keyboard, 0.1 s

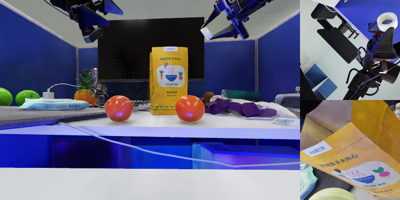R 194 -219 446, -59 26 77, 69 65 31, 43. L -111 -253 414, 93 37 -5, 32 -71 63, 87. Camera 66, 0 1 100, 100 1 0

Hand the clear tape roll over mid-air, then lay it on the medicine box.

R> d22 f6 w10 k3 e2 l4 x43
